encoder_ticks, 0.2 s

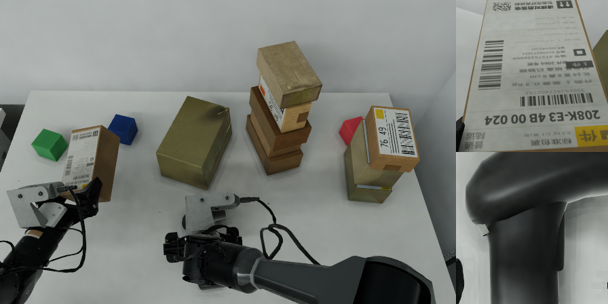R joints 63 109 -67 -32 42 80, 249 19 40, 42 4 -91, 9 -100 0, 93. L joints 7 86 -13 28 -55 -39, 337 261 114, 93 -24 -29, -10 -91 40, 73. Camera -19 -9 779, 55 -3 -83, -1 -100 3
2763,3292,1285,1679,2522,2955,93,2130,3031,1900,2365,1423,1610,73

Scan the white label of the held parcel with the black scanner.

2755,3315,1288,1660,2488,2973,94,2130,3031,1900,2365,1423,1610,33
